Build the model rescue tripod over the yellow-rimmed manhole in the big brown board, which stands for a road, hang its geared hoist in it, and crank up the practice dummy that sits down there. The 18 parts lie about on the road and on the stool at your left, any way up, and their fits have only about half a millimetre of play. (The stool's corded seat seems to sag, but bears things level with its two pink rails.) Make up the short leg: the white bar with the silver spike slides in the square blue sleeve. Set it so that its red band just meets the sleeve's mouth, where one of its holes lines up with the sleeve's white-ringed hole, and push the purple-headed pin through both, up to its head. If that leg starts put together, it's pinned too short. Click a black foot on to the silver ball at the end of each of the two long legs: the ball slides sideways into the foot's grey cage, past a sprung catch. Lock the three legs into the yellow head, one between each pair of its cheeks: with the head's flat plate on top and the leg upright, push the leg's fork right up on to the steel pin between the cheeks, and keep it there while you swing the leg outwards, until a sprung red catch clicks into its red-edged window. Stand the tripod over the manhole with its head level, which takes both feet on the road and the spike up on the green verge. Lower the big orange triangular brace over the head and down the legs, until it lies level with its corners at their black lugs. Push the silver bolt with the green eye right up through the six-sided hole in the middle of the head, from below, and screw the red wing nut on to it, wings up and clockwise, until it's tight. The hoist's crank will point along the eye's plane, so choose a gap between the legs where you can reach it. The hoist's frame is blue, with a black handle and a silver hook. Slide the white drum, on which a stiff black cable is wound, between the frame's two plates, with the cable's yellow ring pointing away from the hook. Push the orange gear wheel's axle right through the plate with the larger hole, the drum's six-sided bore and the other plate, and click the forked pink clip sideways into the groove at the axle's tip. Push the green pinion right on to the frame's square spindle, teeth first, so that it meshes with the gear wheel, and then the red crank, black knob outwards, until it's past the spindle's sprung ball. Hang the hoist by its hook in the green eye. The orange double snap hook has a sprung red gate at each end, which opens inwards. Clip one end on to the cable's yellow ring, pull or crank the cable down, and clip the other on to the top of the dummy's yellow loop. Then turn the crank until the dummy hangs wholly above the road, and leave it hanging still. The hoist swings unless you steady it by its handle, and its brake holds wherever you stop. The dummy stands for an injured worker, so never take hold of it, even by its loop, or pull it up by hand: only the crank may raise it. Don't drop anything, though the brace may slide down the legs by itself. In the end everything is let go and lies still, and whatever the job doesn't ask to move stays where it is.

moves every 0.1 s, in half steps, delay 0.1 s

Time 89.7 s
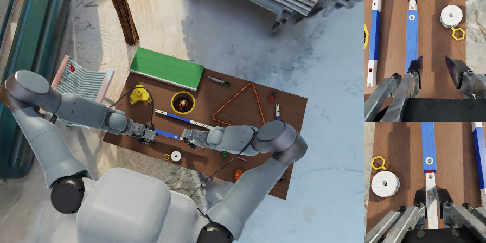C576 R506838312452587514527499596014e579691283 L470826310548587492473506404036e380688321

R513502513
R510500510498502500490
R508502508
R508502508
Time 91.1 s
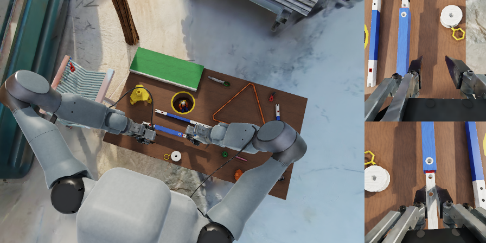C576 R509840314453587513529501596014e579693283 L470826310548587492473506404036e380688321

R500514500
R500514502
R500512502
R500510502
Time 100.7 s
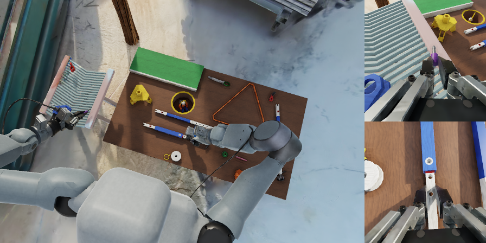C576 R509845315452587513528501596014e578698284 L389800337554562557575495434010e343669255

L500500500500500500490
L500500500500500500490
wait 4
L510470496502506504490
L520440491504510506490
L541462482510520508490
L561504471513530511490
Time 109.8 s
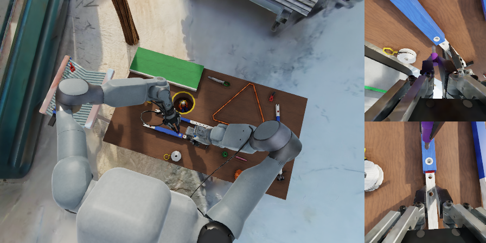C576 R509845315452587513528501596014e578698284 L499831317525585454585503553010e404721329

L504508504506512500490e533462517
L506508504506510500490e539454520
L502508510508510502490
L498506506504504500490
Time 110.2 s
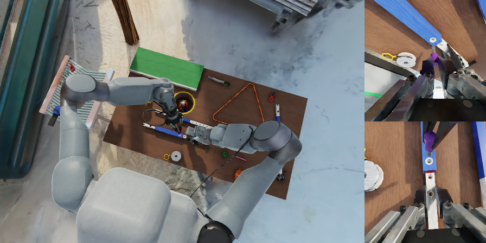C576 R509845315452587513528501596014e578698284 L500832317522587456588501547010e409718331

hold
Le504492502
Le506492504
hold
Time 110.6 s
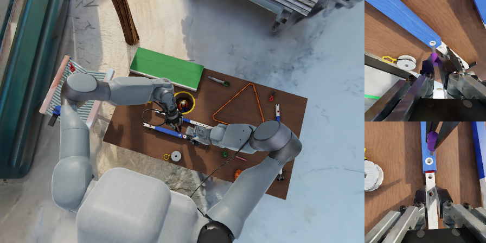C576 R509845315452587513528501596014e578698284 L499832318522587457588501547010e409717332

hold
hold
L502498498
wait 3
L502502496498502502490
L504506494496502502490
L506506496496502502490
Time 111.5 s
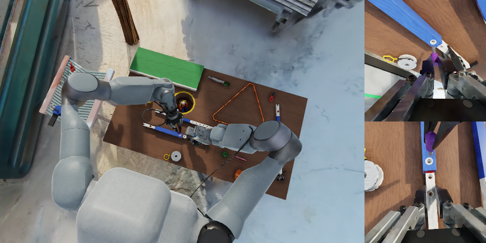C576 R509845315452587513528501596014e578698284 L500832317521587455589502545010e411716332

L500510500e526482507
L500510502e526478507
L494510506
L496506506
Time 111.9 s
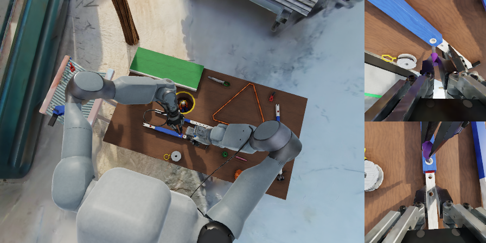C576 R509845315452587513528501596014e578698284 L500834316520586454589503545010e415714333

hold
hold
hold
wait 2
L500502500
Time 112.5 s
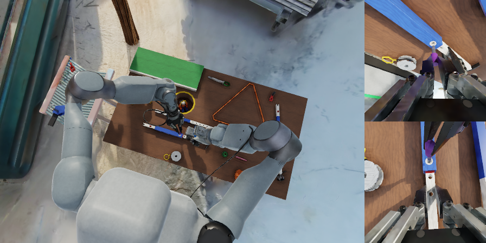C576 R509845315452587513528501596014e578698284 L500834317520587454589503545010e415714333

hold
Le508492502
Le506492502
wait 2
L500500504500498500490
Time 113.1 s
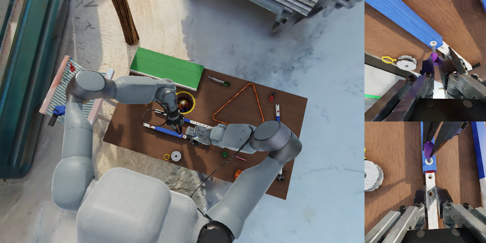C576 R509845315452587513528501596014e578698284 L500834317521586454589503546010e416713333

hold
hold
Le506492502
Le506492502
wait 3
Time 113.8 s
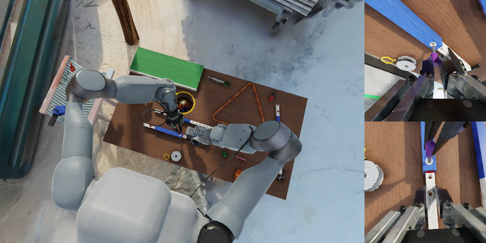C576 R509845315452587513528501596014e578698284 L500834317521586454589503546010e416713333

L500502500
L500504500
L498508500
L498510498
L498510498e516492501
L498510498e518490503
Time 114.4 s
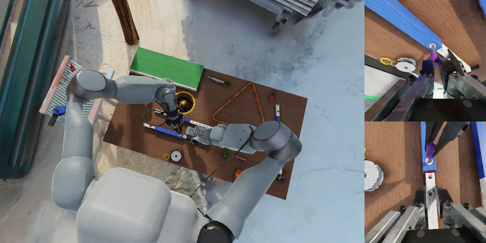C576 R509845315452587513528501596014e578698284 L500836316521586454589503546010e417713333

L496508502
L498508500
L498508500
L500500500
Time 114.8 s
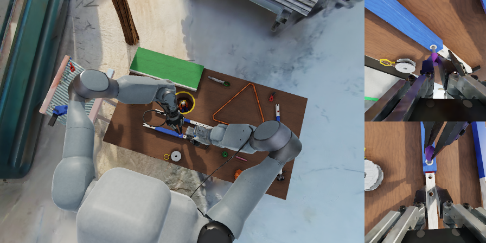C576 R509845314453587513528501596014e578698284 L501837317521586454589503546010e419712334

L500500500
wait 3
R500500500
R502498500
R504498500
R504498500 L498502500
R504498500 L498504500
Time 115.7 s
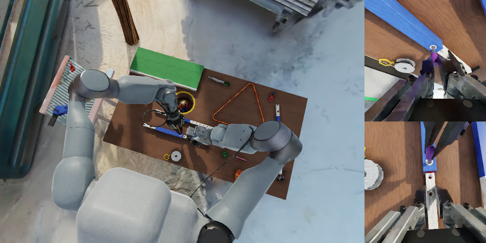C576 R510845314453587513528501596014e578697284 L501836316521586454589503546010e419712334

R506500500 L498506500
R504500500 L498506500
L496506500
L494506502
L494506502
L494506502
L494506502
L494506502
L494506502
L494504502
L494502500
L492502500
L492500500
L492502500
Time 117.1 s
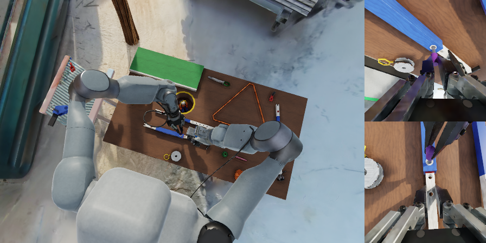C576 R510845314452587513528501596014e578697284 L501836316521586454589502546010e420711334

L494502500
L494504498e508494502
L494508498e510494502
L492510498
L492512500
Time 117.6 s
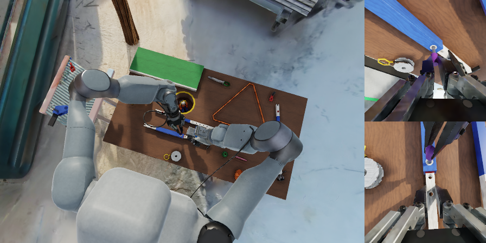C576 R510845314453587513528501596014e578697284 L501837316522586454589502546010e420711334

L492514500
L492518500
L490520500
L500500500500500500491
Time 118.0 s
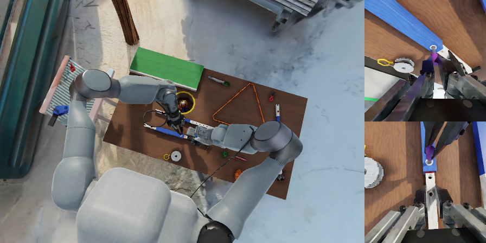C576 R510846314453587513528501596014e578697284 L501837316522586454589502545010e421711334

hold
hold
hold
hold
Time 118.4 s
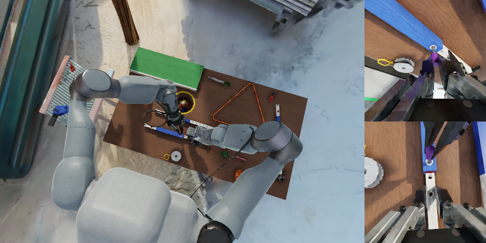C576 R510845314452587513528501596014e578697284 L501836317522586454589502546010e421711334

L496500500
L496500500
L496500500
L494500500
L494500500
L494500500500500502491
L494502500
L496504500
L496506498
L496510498
L496512498
L494514500
L492516500
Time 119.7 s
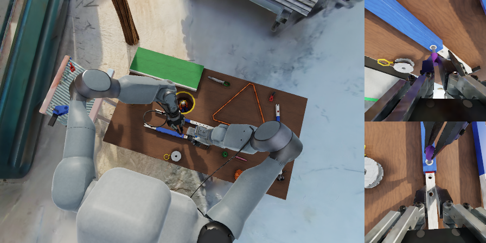C576 R510845314453587513528501596014e578697284 L501837316522586454589502546010e421711334

L492518500
L500500500500500500491
hold
L498500500
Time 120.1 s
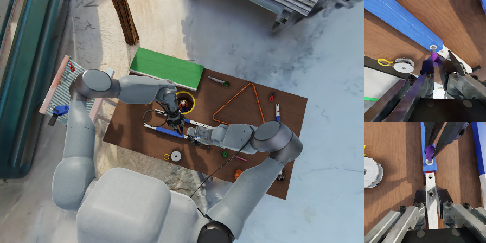C576 R510845314453587513528501596014e579697284 L501837316522586454589502546010e421711334

hold
R502498500
R504496500
R504498498
R504498498 L498504500
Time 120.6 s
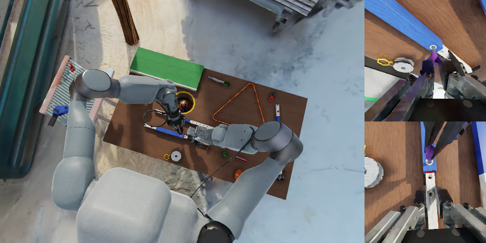C576 R511845314453587513528501596014e579697284 L502836316522586454589502546010e421711334

R504498498 L496506500
R506500498 L496508500
R504500498 L494508500
L494508500
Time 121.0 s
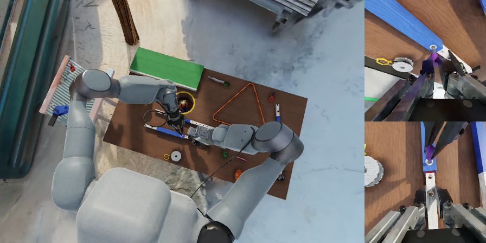C576 R511845314453587513528501596014e579697283 L502836316522586454589501546010e421711334

L494508502
L494506502
L494506502
L492508502
L492508502
L492508502
L492506500
L492504500
L492504500
L492502502
L494500502
L494500500
L494502500500498502490
L494502500
L498504500
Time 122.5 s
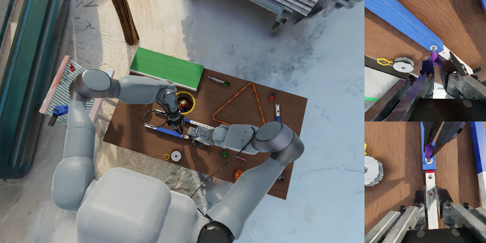C576 R511845314452587513528501596014e579697283 L501837316522586454589502546010e421711334

L500506498
L500508498
L500508500
L500510500
